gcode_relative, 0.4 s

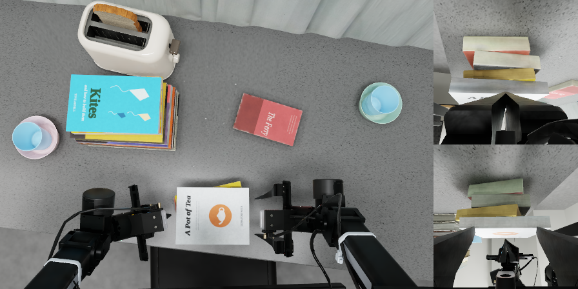R 218 -130 104, -1 75 -66, -100 2 4, 83. L 222 100 104, 12 -74 -66, 99 17 -1, 0. Camera 310 -9 961, 10 -2 -99, -1 -100 2

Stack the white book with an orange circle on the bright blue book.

T1 G91 G1 X-2.0 Y18.8 Z-7.3 A2.5 B0.1 C0.5 S83.8
T2 G91 G1 X-3.7 Y-19.3 Z-8.1 A-2.5 B0.1 C-1.4 S0.0
